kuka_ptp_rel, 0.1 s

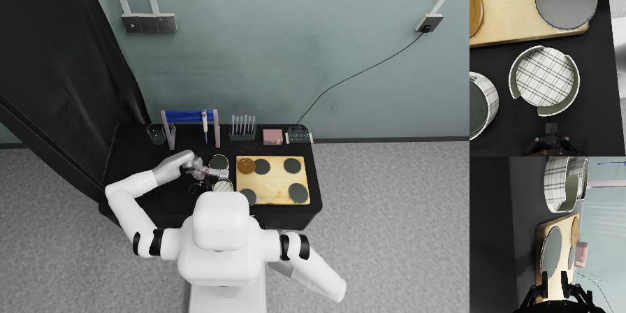R joints -31 42 -50 -125 -73 53 0, 255 -124 53, 89 14 -43, 42 6 91, 19. L joints -68 42 86 -100 -13 48 -57, 372 93 65, 0 -28 -96, -100 5 -1, 0. Camera -153 -29 1329, 49 -1 -87, 2 -100 2

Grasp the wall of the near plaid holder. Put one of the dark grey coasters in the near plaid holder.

R: PTP_REL {A1 0.43, A2 -0.62, A3 0.25, A4 1.28, A5 0.55, A6 -0.66, A7 -0.47}
R: GRIP(19.8)
L: PTP_REL {A1 0.69, A2 -0.52, A3 0.15, A4 0.54, A5 0.13, A6 -0.18, A7 0.60}
